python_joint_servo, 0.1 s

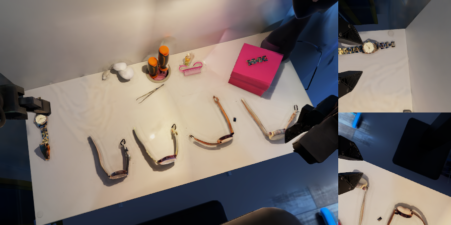R joints -79 -107 86 -151 -4 21 77, 224 -310 89, -4 10 -99, 93 38 0, 22. L joints -93 63 -89 -98 151 58 64, 460 266 91, 20 -6 -98, -12 -99 3, 47. Camera 163 13 698, 33 -9 -94, -27 -96 0
right.servo_j([-1.380, -1.873, 1.496, -2.640, -0.064, 0.362, 1.348])
right.gripper.move(0.022)
left.servo_j([-1.615, 1.093, -1.555, -1.713, 2.634, 1.004, 1.118])
left.gripper.move(0.047)

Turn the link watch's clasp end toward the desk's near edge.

left.servo_j([-1.605, 1.081, -1.575, -1.661, 2.652, 0.947, 1.153])
left.gripper.move(0.048)
